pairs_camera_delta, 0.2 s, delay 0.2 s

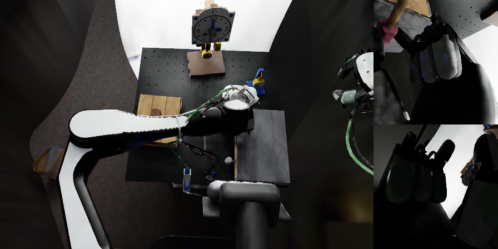R 385 -101 633, -50 -12 86, -24 97 -1, 29, tips 40 99 69, 43 47 77, 23 76 1, 39 72 -12, 53 71 -25. L 181 0 766, 64 55 53, 11 -76 64, 16, tips 34 -94 74, 36 -55 81, 15 -76 10, 30 -76 -4, 44 -76 -15. Camera 784, 0 -36 -93

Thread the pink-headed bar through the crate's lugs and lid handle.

R: position x=+3 y=+0 z=+0 rotation rx=+0.1 ry=+0.2 rz=+0.3 grip=+6 thumb thumb_x=+0 thumb_y=-1 thumb_z=+0 index index_x=+0 index_y=+1 index_z=+0 little little_x=+0 little_y=+0 little_z=+0 | L: position x=-8 y=-2 z=+1 rotation rx=+0.2 ry=+0.1 rz=+0.0 grip=-16
